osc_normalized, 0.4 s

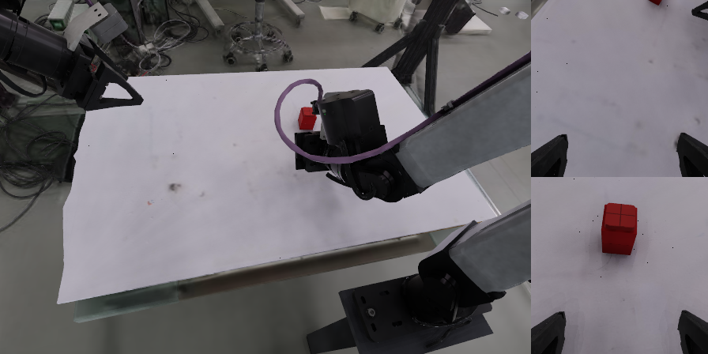R 312 -254 48, 77 -13 -62, -9 -99 9, 72. L 386 84 146, 17 -71 -68, -92 -36 15, 72. Camera -23 -23 460, 53 -21 -82, -21 -97 11

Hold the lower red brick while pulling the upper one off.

[0.042, 0.007, -0.096, 0.006, -0.106, -0.024, -0.61, 0.038, -0.139, -0.087, -0.044, -0.029, -0.155, -0.59]
